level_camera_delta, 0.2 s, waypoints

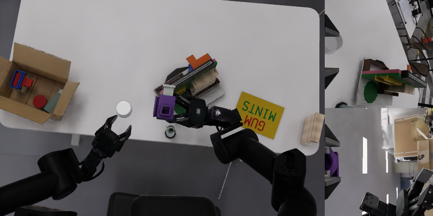R 8 1151 272, -95 -29 13, -13 -1 -99, 48. L -139 1293 244, 43 51 74, 81 15 -57, 50. Camera 1420, 0 97 23, 100 0 0

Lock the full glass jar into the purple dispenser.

R500500500500500500455 L531517487504499495501
